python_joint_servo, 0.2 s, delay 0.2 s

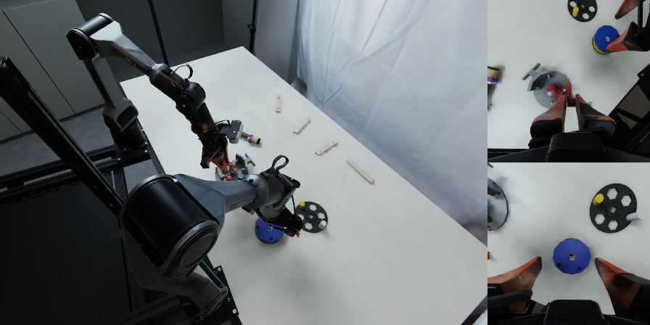R joints 13 84 -36 7 39 -18, 231 -230 68, 13 9 -99, 44 -90 -2, 93. L joints -47 96 -60 -8 36 -5, 203 -23 110, 17 -33 -93, -72 -69 12, 12. Camera 14 -423 688, 33 51 -79, 84 -54 1
right.servo_j([0.234, 1.473, -0.630, 0.124, 0.688, -0.321])
right.gripper.move(0.093)
left.servo_j([-0.829, 1.684, -1.044, -0.147, 0.637, -0.084])
left.gripper.move(0.012)

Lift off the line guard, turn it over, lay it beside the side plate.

right.servo_j([0.225, 1.412, -0.698, 0.406, 0.777, -0.219])
right.gripper.move(0.078)
left.servo_j([-0.695, 1.587, -1.020, -0.444, 0.689, -0.080])
left.gripper.move(0.000)
